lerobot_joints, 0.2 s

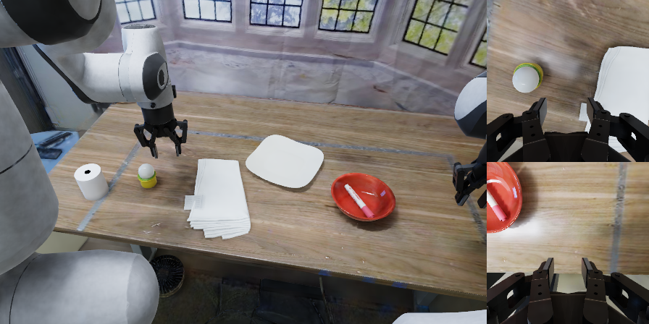R joints -3 -12 -18 -149 -5 137 -62, 400 -400 190, 0 1 -100, 0 -100 -1, 36. L joints 15 10 -6 -132 0 138 -54, 505 319 132, -5 -3 -100, 30 -95 1, 50. Camera -120 -2 703, 73 13 -67, 17 -99 0
{"right_j1.pos": -2.9, "right_j2.pos": -12.3, "right_j3.pos": -18.1, "right_j4.pos": -148.6, "right_j5.pos": -5.3, "right_j6.pos": 136.7, "right_j7.pos": -61.9, "right_grip.pos": 42, "left_j1.pos": 14.6, "left_j2.pos": 9.5, "left_j3.pos": -6.4, "left_j4.pos": -132.3, "left_j5.pos": 0.0, "left_j6.pos": 138.4, "left_j7.pos": -54.2, "left_grip.pos": 59}

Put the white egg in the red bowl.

{"right_j1.pos": -2.9, "right_j2.pos": -12.3, "right_j3.pos": -18.1, "right_j4.pos": -148.6, "right_j5.pos": -5.3, "right_j6.pos": 136.7, "right_j7.pos": -61.9, "right_grip.pos": 42, "left_j1.pos": 18.4, "left_j2.pos": 10.3, "left_j3.pos": -3.4, "left_j4.pos": -132.3, "left_j5.pos": 0.9, "left_j6.pos": 141.8, "left_j7.pos": -46.0, "left_grip.pos": 58}
